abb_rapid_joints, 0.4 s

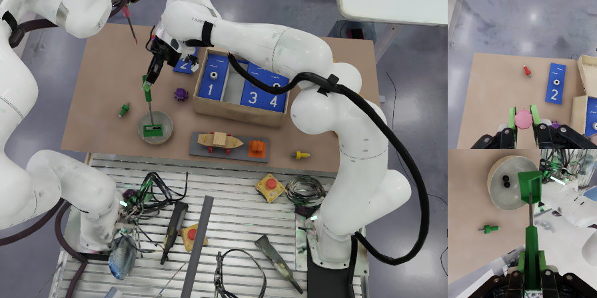R joints 30 35 29 -74 28 108 137, 333 252 211, -53 43 -73, -84 -13 53, 19. L joints -20 -34 1 -128 22 124 -36, 490 312 396, 54 12 -84, 20 -98 -1, 19. Camera -248 -25 1162, 37 1 -93, 8 -100 1
T_ROB_R: MoveAbsJ [29.8,35.0,28.5,-74.4,28.2,107.9,136.8], vmax, fine, tool0;
T_ROB_R: g_MoveTo 19.0;
T_ROB_L: MoveAbsJ [-20.0,-33.9,1.2,-128.1,22.2,123.8,-36.1], vmax, fine, tool0;
T_ROB_L: g_MoveTo 18.7;

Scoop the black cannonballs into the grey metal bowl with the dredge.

T_ROB_R: MoveAbsJ [30.8,24.5,28.5,-82.5,27.0,112.9,137.2], vmax, fine, tool0;
T_ROB_R: g_MoveTo 0.3;
T_ROB_L: g_MoveTo 0.3;
